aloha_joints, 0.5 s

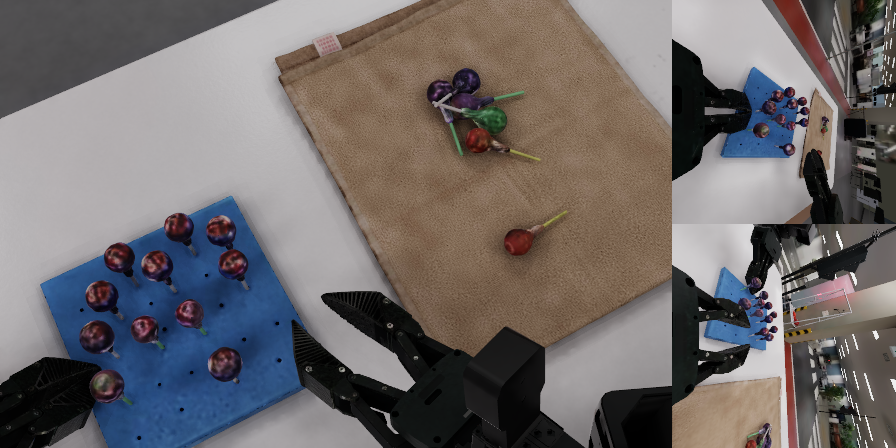R joints -25 -46 81 -111 -49 -17 -47, 433 -45 81, 90 33 -30, 29 -94 -17, 33. L joints -19 40 -28 -86 10 16 -53, 491 147 27, 28 -73 -62, -94 -34 -3, 0. Camera 236 38 745, 36 -19 -91, -46 -89 0
[-0.338, 0.706, -0.480, -1.507, 0.176, 0.277, -0.932, 0.00, -0.441, -0.796, 1.409, -1.940, -0.857, -0.290, -0.818, 0.35]

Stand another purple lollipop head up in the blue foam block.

[-0.331, 0.708, -0.492, -1.494, 0.165, 0.294, -0.929, 0.00, -0.401, -0.650, 1.044, -2.015, -1.313, -0.245, -1.364, 0.35]
